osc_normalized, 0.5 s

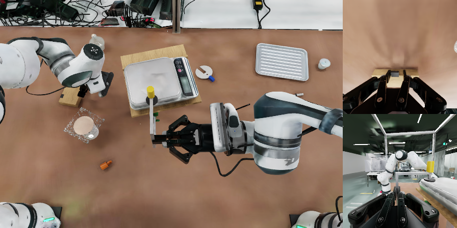R 207 49 415, -6 100 0, 100 6 0, 8. L 567 435 36, 7 41 -91, -99 17 0, 43. Camera 3 0 1023, 42 2 -91, 3 -100 -1

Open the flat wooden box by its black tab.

[0.102, 0.021, -0.006, 0.006, -0.006, -0.024, 1.00, 0.000, -0.001, -0.002, 0.000, 0.000, 0.000, 0.04]
